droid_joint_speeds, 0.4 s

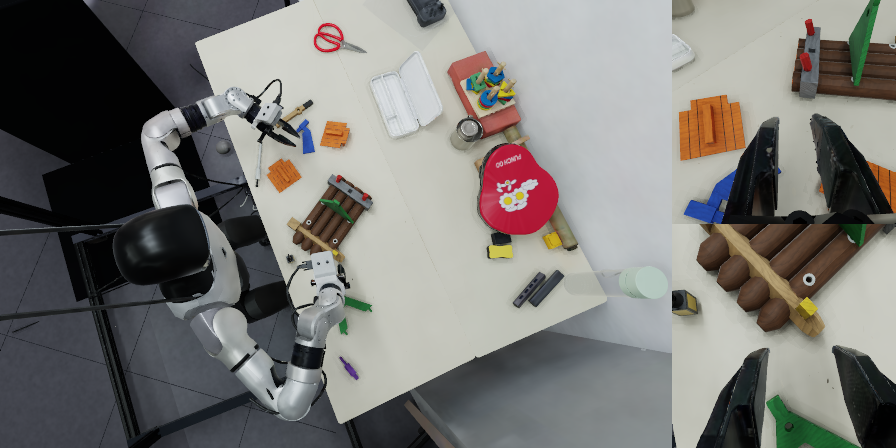R joints -57 -77 47 -35 49 50 35, 252 -98 104, 19 51 -84, 98 -18 12, 39. L joints 5 76 3 8 -57 0 -57, 286 251 120, 60 -71 -38, -76 -64 0, 20. Camera 240 -160 1040, 7 17 -98, 93 -37 0

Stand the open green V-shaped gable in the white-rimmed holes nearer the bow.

[-0.04, -0.10, 0.35, 0.33, -0.73, -0.71, 0.73, 0.51, 0.00, 0.00, -0.01, 0.01, 0.00, -0.01, 0.00, 0.74]
